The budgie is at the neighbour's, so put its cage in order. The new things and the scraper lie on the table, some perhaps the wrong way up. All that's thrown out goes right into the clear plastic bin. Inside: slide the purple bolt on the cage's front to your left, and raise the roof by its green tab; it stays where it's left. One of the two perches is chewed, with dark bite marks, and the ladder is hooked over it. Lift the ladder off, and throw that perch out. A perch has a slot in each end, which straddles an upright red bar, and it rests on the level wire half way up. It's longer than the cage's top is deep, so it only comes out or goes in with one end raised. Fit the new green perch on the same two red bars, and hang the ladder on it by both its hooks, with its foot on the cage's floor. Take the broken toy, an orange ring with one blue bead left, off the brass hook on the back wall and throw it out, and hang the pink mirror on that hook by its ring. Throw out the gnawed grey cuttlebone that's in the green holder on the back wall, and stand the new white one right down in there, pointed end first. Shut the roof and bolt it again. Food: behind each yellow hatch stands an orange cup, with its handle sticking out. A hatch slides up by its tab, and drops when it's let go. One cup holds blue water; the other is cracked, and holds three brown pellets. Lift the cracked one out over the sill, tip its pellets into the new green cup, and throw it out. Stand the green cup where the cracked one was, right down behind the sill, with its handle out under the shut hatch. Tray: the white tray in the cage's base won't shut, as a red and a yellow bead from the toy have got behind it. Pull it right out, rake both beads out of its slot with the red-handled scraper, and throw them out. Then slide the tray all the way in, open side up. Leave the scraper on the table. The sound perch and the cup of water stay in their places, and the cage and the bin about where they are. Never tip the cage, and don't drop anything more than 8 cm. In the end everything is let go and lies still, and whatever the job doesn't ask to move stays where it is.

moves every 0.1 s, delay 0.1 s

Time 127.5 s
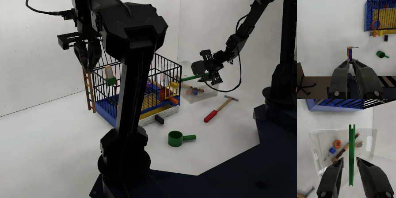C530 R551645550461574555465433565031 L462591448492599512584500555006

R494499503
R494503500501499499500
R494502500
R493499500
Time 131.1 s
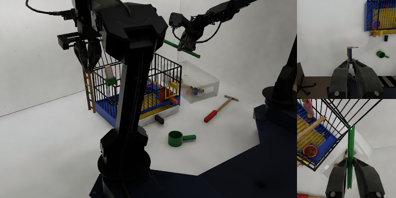C530 R528609547460578549523457587011 L462591448492599512584500555006

R464485482494507505490
R463485481494509506490
R462485480494509506490
R461486478495509507490
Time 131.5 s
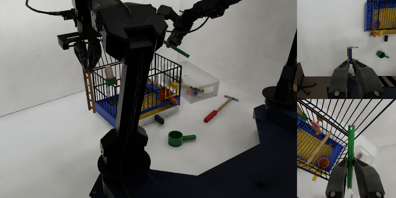C530 R517604541461579548538467586011 L462591448492599512584500555006

R461486478495509507490
R461486478495509507490
R461487477495509507490
R461490475496509508490
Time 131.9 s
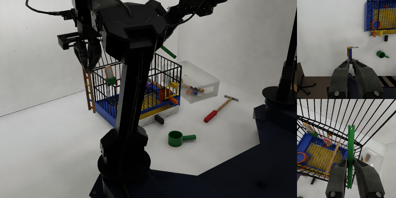C530 R505600535461579547553478582011 L462591448492599512584500555006

R463490476496509508490
R462494476497509508490
R461497476497510508490
R463500476498509508490
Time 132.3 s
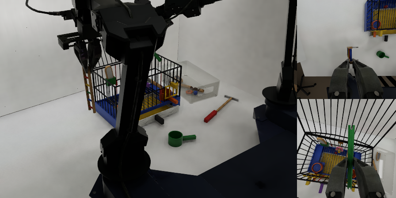C530 R493598528460578548567489573011 L462591448492599512584500555006

R464503477499508508490
R464507479499507508490
R471508484499505506490
R480506487500502504490
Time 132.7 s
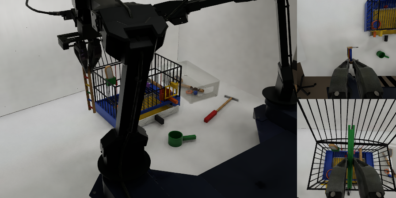C530 R483601522459576551577498564011 L462591448492599512584500555006

R486503491501501503490
R490502493
R491502493
R491502494500499501490
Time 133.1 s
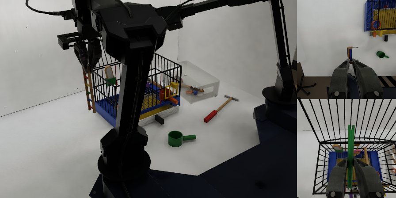C530 R480605520459575552579501561011 L462591448492599512584500555006

R494507494
R497511496499499499490
R498514495
R499515496499499497490
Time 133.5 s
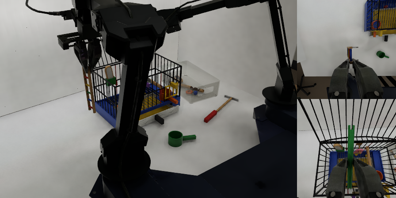C530 R478608519459576551580502561011 L462591448492599512584500555006

R499516496499498497490
R500518497498498497490
R500512498
R499508499
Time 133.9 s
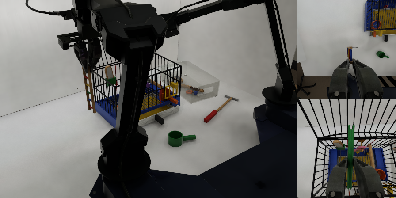C530 R478613518461578549579502561011 L462591448492599512584500555006

R498506500499499498490
R498508499498499498490
R498507499498499498490
R499505501498499498490
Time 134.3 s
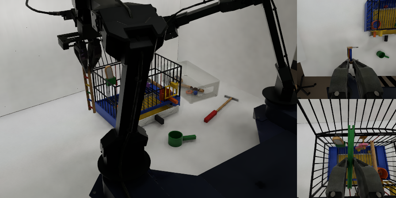C530 R478617518463580546579502561011 L462591448492599512584500555006

R499503502
R498503502499499498490
R498504501498498498490
R498504501
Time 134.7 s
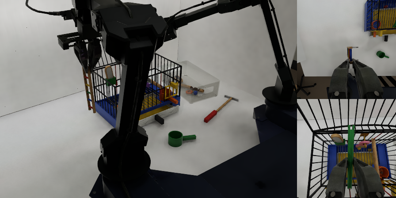C530 R478620517465583544579502561011 L462591448492599512584500555006

R498500502
R497497501
R498497502
R498496502
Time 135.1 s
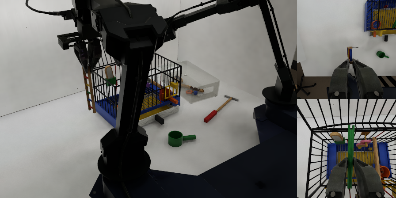C530 R478621517465584542579502561011 L462591448492599512584500555006

R498496502
R498497501
R499498501
hold
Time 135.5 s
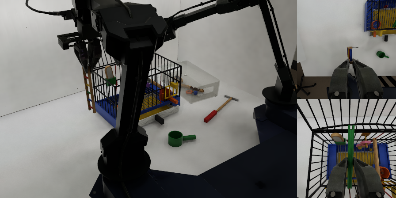C530 R478620518465583542579502562011 L462591448492599512584500555006

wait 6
R501502498498500499490
R502505497497500497490
R502507497497501496490
R503509498497501496490
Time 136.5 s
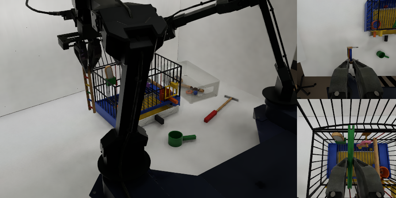C530 R478621517466584541578502562011 L462591448492599512584500555006

R503511497497501496490
R503509497496501497490
R502506498497501498490
R501504499
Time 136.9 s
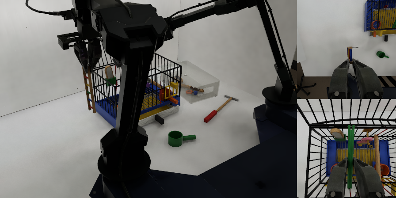C530 R478623516469587538579501562011 L462591448492599512584500555006

R501504500
R501503500
R500502501
R501502500
R501503500
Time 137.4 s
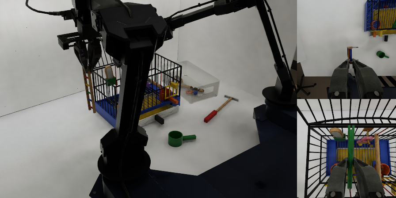C530 R479623516470587538579501561011 L462591448492599512584500555006

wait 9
R500504500499500499490
R500509500498500498490
R499506500
R500506501498500499490
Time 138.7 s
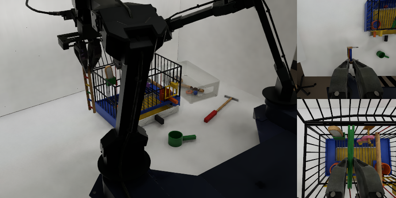C530 R479626516471589536579500561011 L462591448492599512584500555006

R499506500498500499490
R500506500
R499508500496500497490
R499508501495499496490
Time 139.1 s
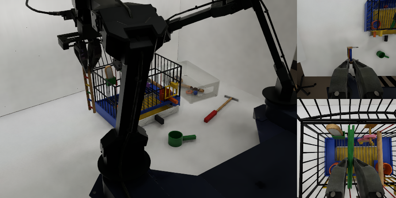C530 R479628517473590534579501561011 L462591448492599512584500555006

R499505501496500497490
hold
hold
hold
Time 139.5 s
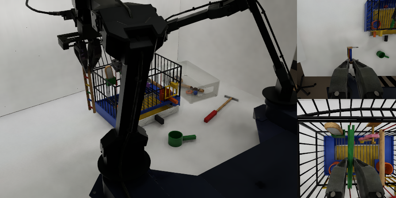C530 R478630517476592531579500561011 L462591448492599512584500555006

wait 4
R500501500499500499490
R500504499497500498490
R500505500496500497490
R500505500496500497490
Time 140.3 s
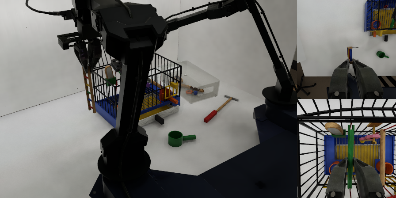C530 R478630517477593528579501562011 L462591448492599512584500555006

R499504500496500497490
R499504500496500497490
R500503500496500497490
R500503500496500497490
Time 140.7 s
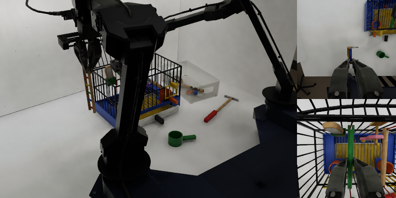C530 R478632517481595524579501562011 L462591448492599512584500555006

R500504501495500497490
R499504500495500497490
R499503500497501498490
hold
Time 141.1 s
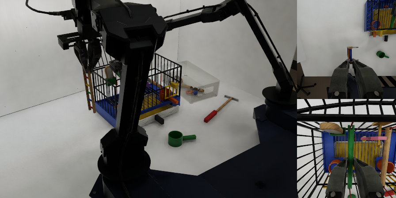C530 R478634518484597519579501561011 L462591448492599512584500555006

hold
hold
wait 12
R500502500498500499490
R500504500495500497490
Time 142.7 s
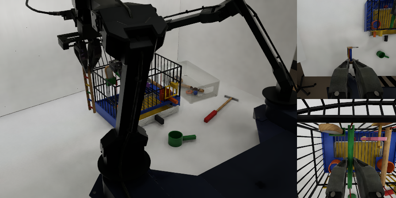C530 R477633517485597518579501561011 L462591448492599512584500555006

R501507501493500495490
R500508500492500494490
R501509500492500494490
R500508500493500494490
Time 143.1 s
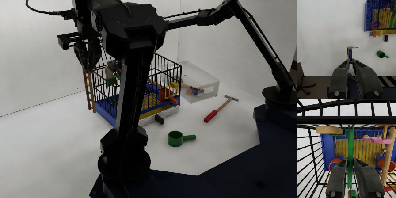C530 R477636518490599511579502561011 L462591448492599512584500555006

R500505500495500497490
R501502500
hold
hold
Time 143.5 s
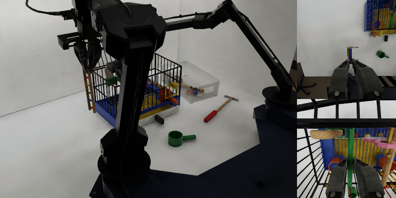C530 R477637518493600506579502561011 L462591448492599512584500555006

hold
R500501501500500499519
R500500501500500500519
R500501501500500500515
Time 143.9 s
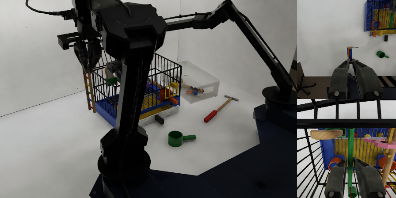C530 R477637518494600505579502561020 L462591448492599512584500555006

hold
hold
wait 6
R501486499
R500470498
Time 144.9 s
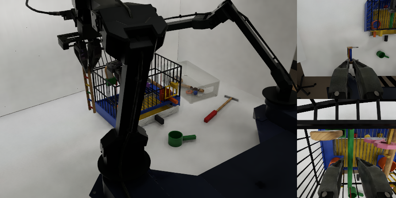C530 R477637518494600505579502561029 L462591448492599512584500555006

R499457499
R498460499
R497455499502499504500
R498451499502499504500
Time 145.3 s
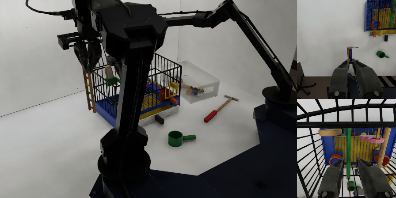C530 R478628518496600505580500561029 L462591448492599512584500555006

R498454499502499504500
R502463496502497504500
R506471491502495503500
R509476489503495503500
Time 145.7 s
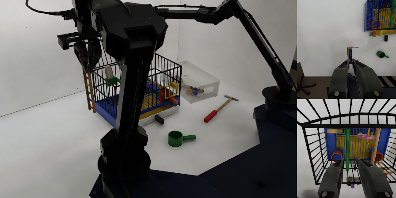C530 R478619518494600506579501562029 L462591448492599512584500555006

R509481487503494503500
R509485484503493504500
R510487483503493504500
R515488480504491505500
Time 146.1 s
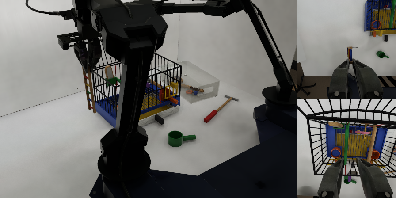C530 R482614515491599508575502566029 L462591448492599512584500555006

R519488477505489505500
R523490472506487507500
R526493469506486507500
R524497472505487506500 L504499514499500503495
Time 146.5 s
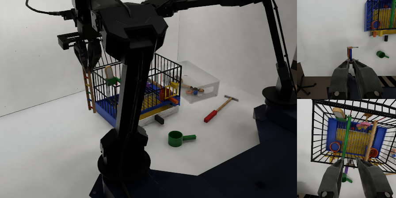C530 R490611507482598512565502576029 L462591448492599512584500555006

R521500476505488505500 L508497528497501506495
R520503479504490504500 L511494539496503508495
R514502483503492504500 L509493533497503507495
R514505483503492504500 L508493533497502507495
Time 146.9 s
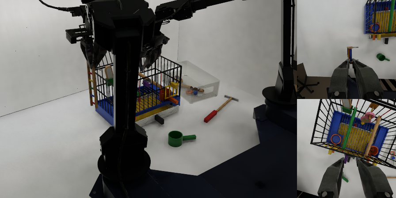C530 R496612502476596514556502583029 L465591456486599508584508554006

R516508482503491504500 L508493536498501509495
R519510480504489504500 L510493540497501510495
R514508483503491503500 L509494531498501508495
R515511483503491504500 L509493531498501508495
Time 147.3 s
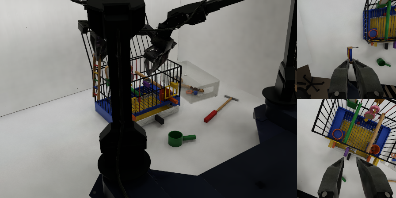C530 R502614496469594515547502588029 L468591469475597503584520551006

R518515482503490504500 L510492535498501510495
R521517480503488505500 L512492540498501511495
R516514485502491503500 L510493528499501508495
R516517484502490503505 L510493528500501509495
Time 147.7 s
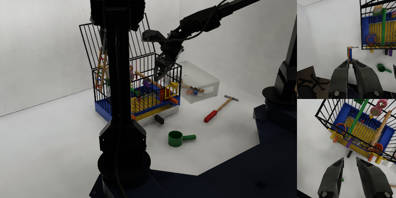C530 R507617492463592515539501592029 L471591480466594499582530550006

R520522482502489504505 L510492533500500510495
R523524480502487505500 L513492536500501511495
R525526478502486505500 L514492535500501512495
R527528478502485506500 L514493535500501512495
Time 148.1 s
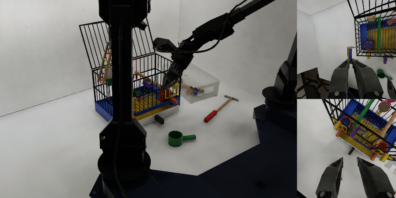C530 R514623487455589512528501596033 L475591491456590497578540548006

R526528478502486505500 L511493532500500511495
R528528479501485505500 L512494531501500511495
R530529478501484504500 L512495530502500511495
R530527481500485504500 L512496528502500510495
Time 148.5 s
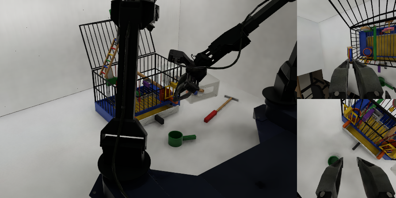C530 R522631481447584506511500599033 L479593502444583496573552545006

R531527481499485503500 L511498523503500508495
R533529481498485501500 L509501519502500506495
R534530482498485500500 L507502516502500505495
R532530482498485499500 L506506512502500504495
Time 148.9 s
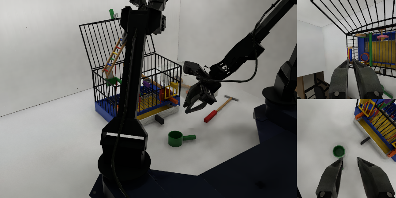C530 R531638474441581495492500600033 L482597510437577495568558545006

R532530482497486499500 L505508510502500503495
R523525487497491499500 L503510506502500502495
R515520493498496498500 L502512502
R510516495498499497500 L501512500
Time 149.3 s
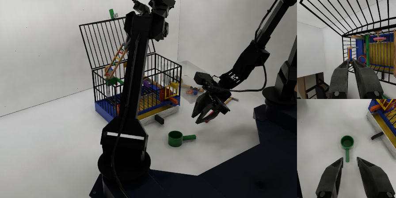C530 R538644469441579485477501597033 L484603513435575495566561544006

R509515496498500496500 L501514498
R505513497499501497500 L501517498
R501512498499500498500 L501520498
R502510498 L501524498
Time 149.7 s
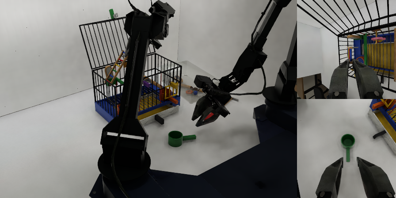C530 R538647469441579485477502597033 L484612514434575495566561544006

R502507497 L501525498
R502506498 L501521498
R503506498 L501516499
R504506498 L501513499
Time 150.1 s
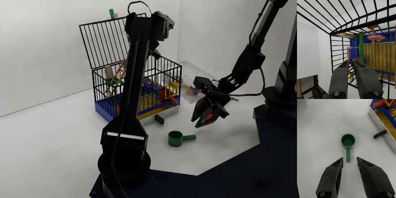C530 R538648469441579484477502597033 L484622513434575495566561544006

R503505498 L501510499
R503504498 L502507499
R502502499 L501504499
L501503499
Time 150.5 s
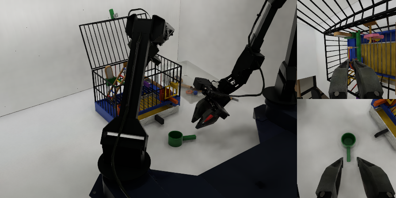C530 R538649469442580484477503597033 L484627513434575495566561544006

R502501499 L501502499
L501502500
L502502499503499500495
L501498499
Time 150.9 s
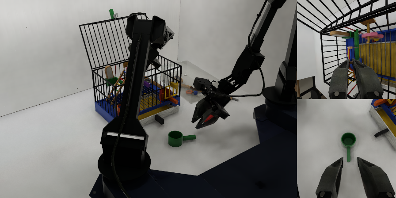C530 R538649469442580484477503597033 L484630513434575495566561544006

L501495500
L502494500
L501493500
L501493499
L500492500
